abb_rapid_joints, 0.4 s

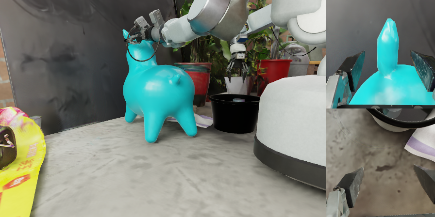R joints -12 25 -47 89 -7 24 -69, 354 -309 206, -18 26 -95, 72 69 5, 70. L joints 47 -70 1 -89 -50 -12 -28, 693 154 427, 100 2 0, 2 -87 50, 61. Camera -193 794 295, 70 -69 -20, -70 -71 0
T_ROB_R: MoveAbsJ [-12.1,25.1,-46.5,89.2,-7.4,24.2,-68.9], vmax, fine, tool0;
T_ROB_R: g_MoveTo 70.3;
T_ROB_L: MoveAbsJ [46.8,-70.5,1.0,-89.3,-49.5,-12.5,-28.4], vmax, fine, tool0;
T_ROB_L: g_MoveTo 61.1;

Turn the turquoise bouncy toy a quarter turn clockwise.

T_ROB_R: g_MoveTo 71.0;
T_ROB_L: MoveAbsJ [44.3,-70.9,1.6,-86.4,-50.6,-12.6,-27.7], vmax, fine, tool0;
T_ROB_L: g_MoveTo 60.5;
